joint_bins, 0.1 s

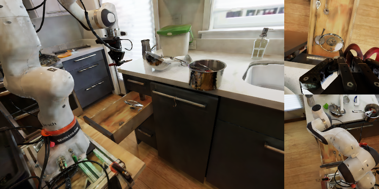R joints 21 1 -1 -123 0 119 12, 484 177 89, -9 -3 -100, -14 99 -2, 10. Camera -87 -569 366, 62 61 -50, 64 -76 -13

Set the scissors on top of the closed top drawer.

127 134 128 135 129 129 128 1
